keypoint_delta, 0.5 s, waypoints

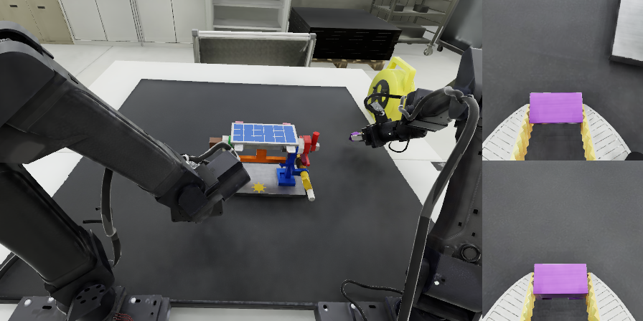R 400 474 686, -42 64 64, 84 0 54, 27. L -88 469 392, -15 75 64, 98 1 21, 27. Camera 522, 2 65 76, 100 -4 0

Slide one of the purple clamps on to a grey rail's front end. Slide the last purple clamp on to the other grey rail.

R501495500522499517477499487 L560406517503499495556500513
